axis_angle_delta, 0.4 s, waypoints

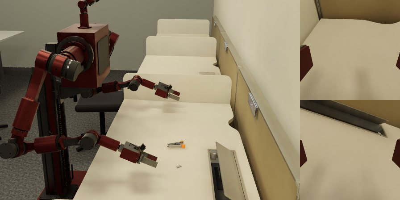R 395 -433 96, 93 -2 -36, 9 -95 30, 92. L 472 417 99, 93 -1 -36, 0 -100 2, 92. Camera 516 -1778 871, -10 93 -34, 99 10 0

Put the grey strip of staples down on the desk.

right position: 2.5 3.0 2.6; rotation: -0.04 0.93 0.35 12.2; gripper: 6.1
left position: 0.0 -0.1 0.0
